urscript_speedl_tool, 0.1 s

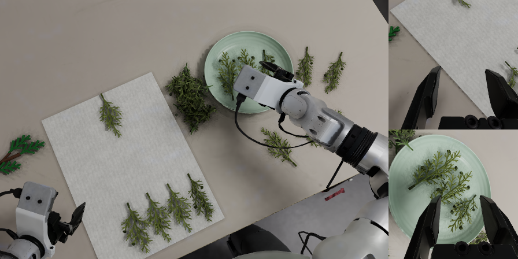R 128 842 374, -40 61 68, 43 -53 73, 44. L -234 838 117, 26 67 69, 94 -1 -34, 51. Camera 926, 0 96 29, 100 0 0

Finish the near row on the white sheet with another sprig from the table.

speedl(in_tool([-0.054, 0.067, 0.007, -0.35, -0.10, 0.60]), a=5) # right
rq_move(116) # right
speedl(in_tool([0.000, 0.000, 0.000, 0.00, 0.00, 0.00]), a=5) # left
rq_move(93) # left
